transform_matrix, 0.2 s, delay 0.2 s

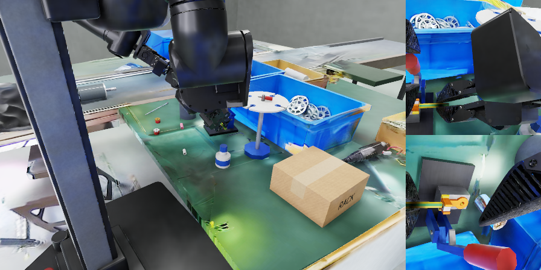R 333 46 48, 62 42 -66, 78 -25 57, 7. L 309 96 156, 62 -57 -54, -55 17 -82, 36. Camera -246 -626 523, 51 70 -50, 81 -59 0
right matrix: -0.081 0.780 0.621 0.333 0.870 -0.248 0.425 0.046 0.486 0.575 -0.659 0.048; gripper: 0.007
left matrix: -0.562 -0.552 0.616 0.309 -0.800 0.173 -0.574 0.096 0.211 -0.815 -0.539 0.156; gripper: 0.036

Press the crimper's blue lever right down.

right matrix: -0.080 0.781 0.620 0.332 0.870 -0.248 0.426 0.047 0.486 0.573 -0.659 0.047; gripper: 0.000
left matrix: -0.576 -0.493 0.652 0.314 -0.795 0.151 -0.588 0.094 0.191 -0.857 -0.478 0.163; gripper: 0.030
